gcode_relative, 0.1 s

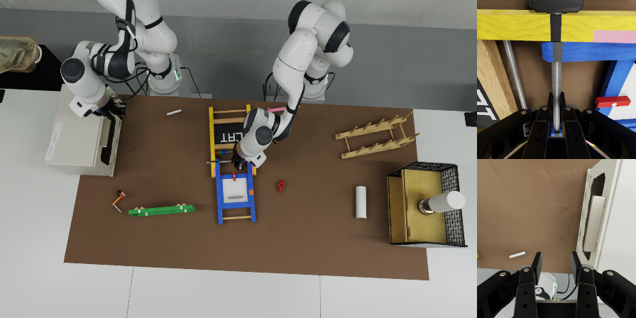R 398 -455 298, 0 -1 -100, 6 -100 1, 42. L 488 2 38, 4 -33 -94, 99 10 0, 10. Camera 875 42 1449, -27 -1 -96, -4 100 0

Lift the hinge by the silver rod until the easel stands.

T2 G91 G1 X0.1 Y0.1 Z16.3 A0.0 B0.0 C0.0 S0.0
